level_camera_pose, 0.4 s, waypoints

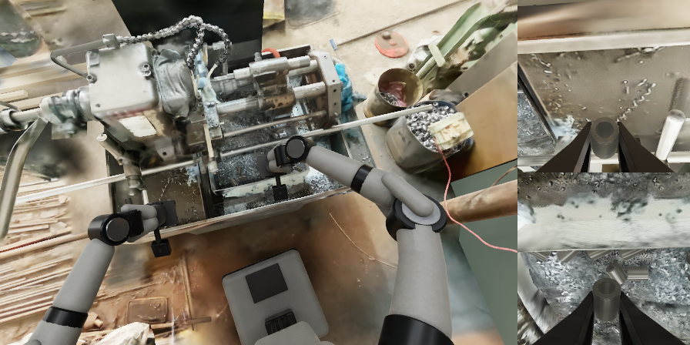R 53 858 264, 5 99 15, -98 8 -16, 19. L -275 800 112, -5 96 26, -99 0 -17, 20. Camera 986, 0 96 28, 100 0 0
R513714316505599515402508484019 L431700278495596526401500483020

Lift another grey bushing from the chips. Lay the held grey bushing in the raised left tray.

R478708295500598521402503483000 L408697274495597523403500477000
